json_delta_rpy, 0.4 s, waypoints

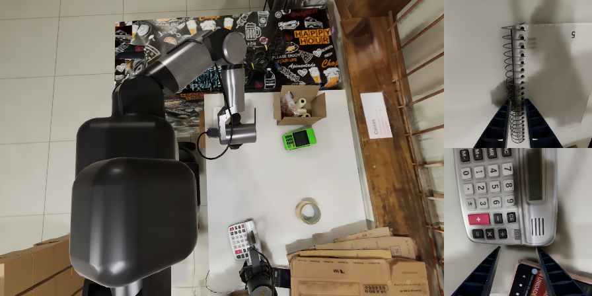R 302 -321 20, -2 18 -98, 99 15 0, 52. L 262 226 20, 2 21 -98, 8 97 21, 20. Camera 190 3 1000, 1 16 -99, 100 -6 0

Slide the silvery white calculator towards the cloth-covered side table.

{"right": {"position": {"x": -0.2, "y": -0.2, "z": -0.1}, "grip": 0.51}, "left": {"position": {"x": 0.0, "y": 0.1, "z": 0.3}, "rotation": {"roll": -0.2, "pitch": 0.0, "yaw": -0.1}, "grip": 0.00}}
